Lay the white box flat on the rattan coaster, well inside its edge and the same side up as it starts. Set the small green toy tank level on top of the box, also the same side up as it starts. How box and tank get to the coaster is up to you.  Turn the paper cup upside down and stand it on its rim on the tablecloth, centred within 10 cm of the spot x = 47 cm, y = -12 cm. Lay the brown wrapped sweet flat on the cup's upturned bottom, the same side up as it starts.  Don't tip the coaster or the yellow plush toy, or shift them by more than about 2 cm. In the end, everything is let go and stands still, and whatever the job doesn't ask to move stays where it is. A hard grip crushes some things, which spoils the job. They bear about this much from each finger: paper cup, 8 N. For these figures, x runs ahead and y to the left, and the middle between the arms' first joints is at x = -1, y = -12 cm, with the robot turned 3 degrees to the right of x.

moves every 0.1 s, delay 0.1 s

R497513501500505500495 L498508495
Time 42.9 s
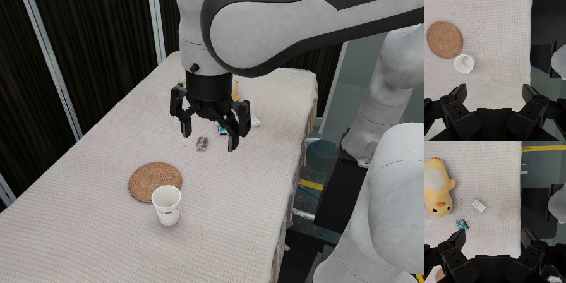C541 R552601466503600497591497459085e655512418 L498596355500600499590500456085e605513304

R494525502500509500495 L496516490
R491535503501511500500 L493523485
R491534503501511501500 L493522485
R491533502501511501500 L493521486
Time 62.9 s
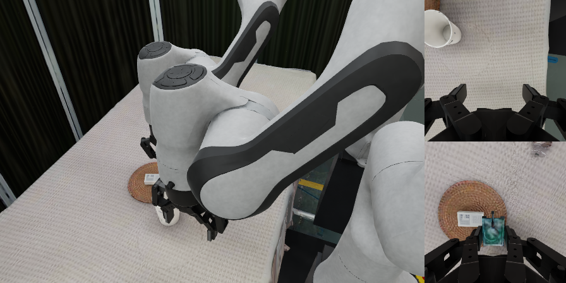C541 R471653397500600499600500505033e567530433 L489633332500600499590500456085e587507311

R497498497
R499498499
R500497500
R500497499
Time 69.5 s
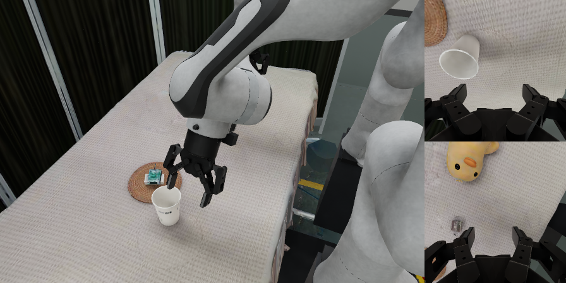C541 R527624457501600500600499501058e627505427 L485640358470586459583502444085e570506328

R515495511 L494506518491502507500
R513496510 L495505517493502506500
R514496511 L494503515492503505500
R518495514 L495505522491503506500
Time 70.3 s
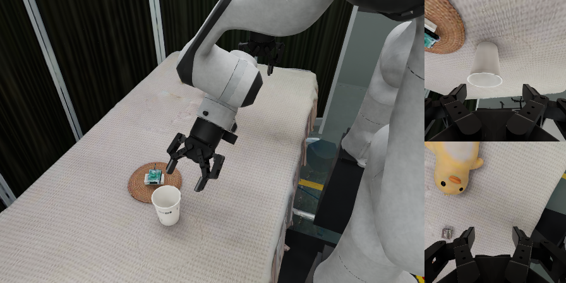C541 R538620466501600500600499501058e637506424 L481644371455569444578501438085e550511338

R508497506 L498503511496501503500
R507499504 L497502507497501503500
R506499505 L498502507497501502500
R506498505 L498502508497501502500
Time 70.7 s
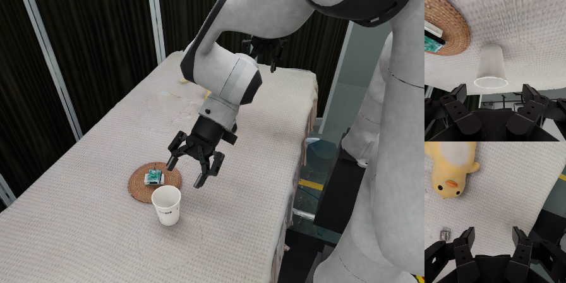C541 R540619468501600500600499501058e639507423 L481645375452564441577500437085e545513342

R506498504 L498502508497501502500
R505499502 L499501505
R503500500 L499500502
hold
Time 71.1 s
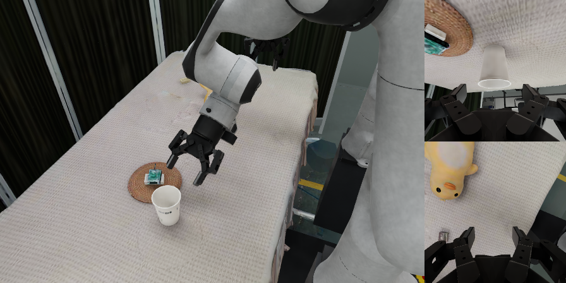C541 R542618470501600500600499501058e640507422 L480645377450561439577499436085e542516344

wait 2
L495508495496500504500
L491517490492500508500
L489525487490500509500
L488524488491501508500
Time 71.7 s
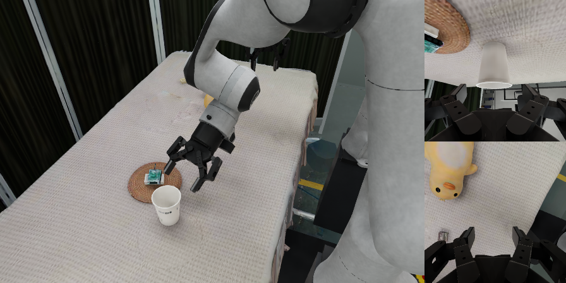C541 R542618470501600500600499501058e641507422 L478650374446553435577500436085e537519347

L486516487492500507500
L488514488494500505500
L492509494497500503500
L493506494
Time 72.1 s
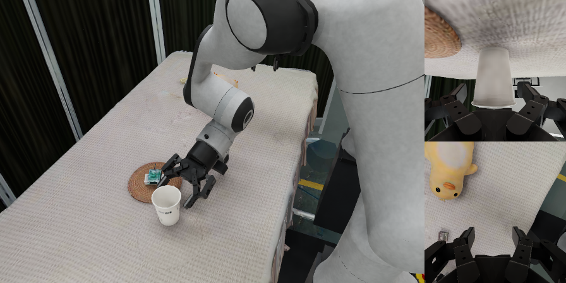C541 R542618470501600500600499501058e641507422 L473657368442541430577500436085e528528353

L493504493499500501500
L492506492498500501500
L494507494
L497503498
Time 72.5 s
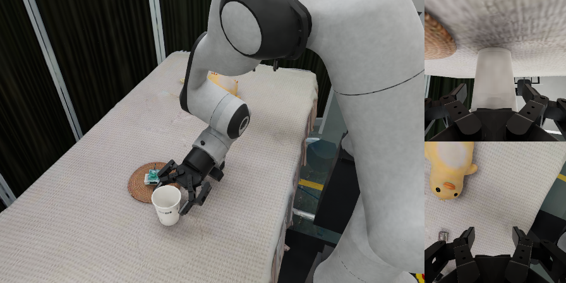C541 R542618470501600500600499501058e641507422 L471659365441539429577500436085e527530354

L497502498
L497503497500500501500
L495504495
L496505495499500501500
